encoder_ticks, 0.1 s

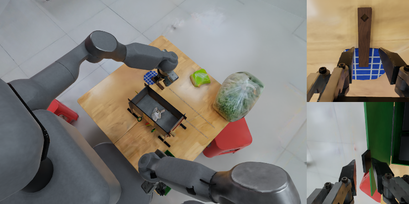R joints 46 63 -124 135 -27 -21 -65, 249 -267 173, 19 -40 -90, -3 91 -41, 26. L joints -15 -76 88 -45 -17 25 58, 590 224 47, 1 20 -98, -100 7 0, 36. Camera 171 -177 1111, 26 28 -93, 73 -68 0
2573,2759,632,3581,1744,1812,1303,26,1882,1189,3047,1538,1859,2336,2705,36

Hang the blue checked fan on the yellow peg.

2573,2759,632,3581,1743,1812,1303,27,1890,1183,3047,1554,1858,2342,2700,36
